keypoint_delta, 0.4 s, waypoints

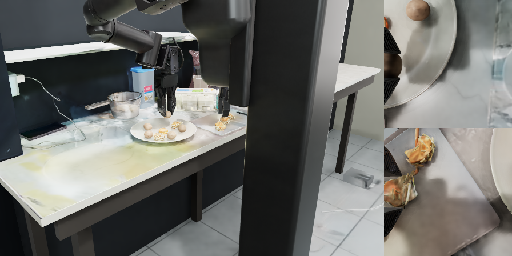R 133 463 1361, -1 100 0, -20 0 98, 40. L -100 453 1336, 0 100 0, 69 0 72, 29. Camera 517, 0 36 93, 100 -1 0

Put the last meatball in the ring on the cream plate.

R500500500502500488497500512 L500506500495500496504500506
